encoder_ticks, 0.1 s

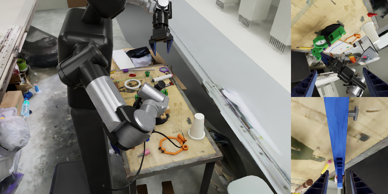R joints -41 -58 61 -124 -83 66 23, 135 -69 47, -32 39 -86, -76 -65 -1, 35. L joints -71 91 -77 -83 153 75 39, 348 249 238, -5 -72 -69, 86 -38 34, 74. Camera 113 -981 905, 9 78 -62, 99 -12 0
1584,1385,2744,640,1108,2799,2310,35,1242,3085,1177,1103,3788,2900,2490,74

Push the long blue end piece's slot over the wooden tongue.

1592,1406,2760,656,1132,2790,2311,34,1242,3086,1177,1102,3788,2900,2490,75
